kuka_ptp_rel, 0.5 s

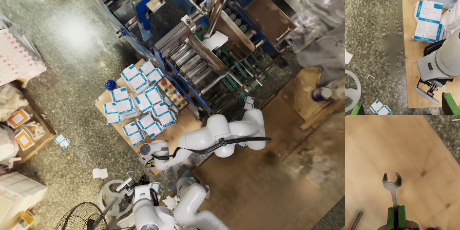R joints 47 41 10 -93 7 134 -93, 362 284 63, -16 12 -98, 59 80 0, 6. L joints 6 -60 7 -148 2 116 14, 342 387 475, 46 1 -89, -3 -100 -3, 88. Camera 380 50 1466, 5 -6 -100, -74 -68 0

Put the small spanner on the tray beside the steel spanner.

R: PTP_REL {A1 -0.45, A2 -0.80, A3 0.28, A4 -0.09, A5 -0.20, A6 -0.72, A7 0.05}
R: GRIP(0.1)
